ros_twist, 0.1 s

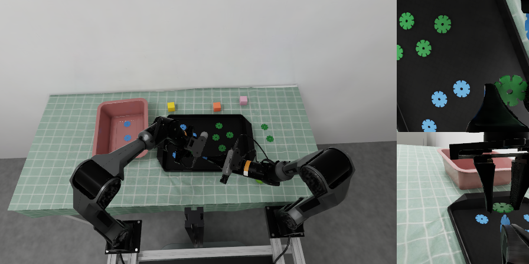R 218 -45 137, 43 85 -30, 90 -41 15, 1. L 266 24 124, 6 -32 -94, -88 43 -20, 31. Camera -111 20 932, 49 -3 -87, -8 -100 -1

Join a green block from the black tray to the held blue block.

right_twist: {linear: {x: -0.002, y: -0.003, z: 0.003}, angular: {x: 0.00, y: 0.00, z: 0.00}}
right_gripper: {position: 0.000}
left_twist: {linear: {x: 0.005, y: 0.001, z: -0.001}, angular: {x: 0.00, y: 0.00, z: 0.00}}
left_gripper: {position: 0.025}
